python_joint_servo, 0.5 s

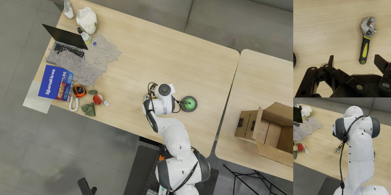R joints 28 40 2 -107 1 149 32, 557 326 112, 2 4 -100, 6 100 5, 89. Camera 383 345 1403, 10 4 -99, 37 -93 0
arm.servo_j([0.492, 0.692, 0.031, -1.861, 0.022, 2.597, 0.552])
arm.gripper.move(0.089)

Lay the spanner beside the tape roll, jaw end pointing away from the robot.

arm.servo_j([0.590, 0.809, -0.005, -1.690, 0.010, 2.513, 0.698])
